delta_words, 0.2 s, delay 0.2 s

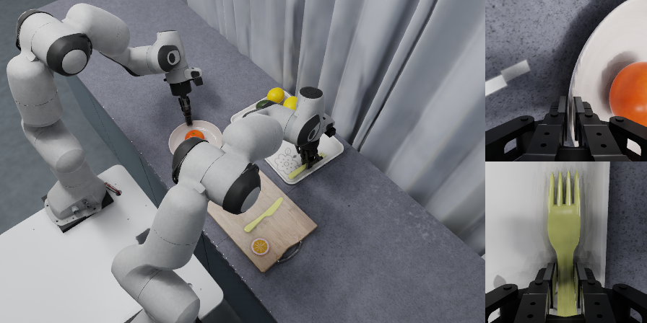R 225 1240 813, 8 99 -11, 58 -13 -81, 16. L -208 1230 998, 17 84 -52, 25 -55 -80, 5. Camera 1265, 0 83 55, 100 0 0

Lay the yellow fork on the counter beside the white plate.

R down 10 away 1 tipnear 1 close 16 L left 2 up 2 near 2 tipaway 0 close 5
